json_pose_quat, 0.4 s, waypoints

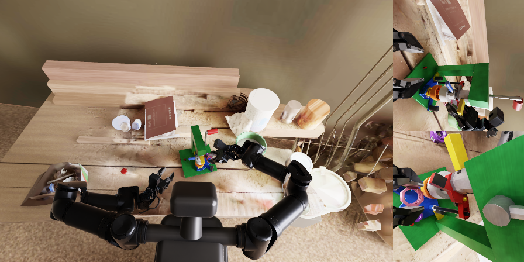R 471 -91 124, 13 71 -70, 98 -19 -1, 36. L 346 148 174, 86 -40 -31, -44 -90 -5, 47. Camera -110 -7 1276, 56 0 -83, 4 -100 2
{"right": {"position": [0.471, -0.091, 0.124], "rotation": [0.253, -0.711, -0.586, -0.296], "gripper": 0.036}, "left": {"position": [0.346, 0.148, 0.174], "rotation": [0.113, 0.785, -0.195, 0.576], "gripper": 0.047}}

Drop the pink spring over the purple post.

{"right": {"position": [0.499, -0.086, 0.118], "rotation": [0.243, -0.711, -0.593, -0.289], "gripper": 0.022}, "left": {"position": [0.350, 0.155, 0.174], "rotation": [0.109, 0.809, -0.175, 0.551], "gripper": 0.048}}
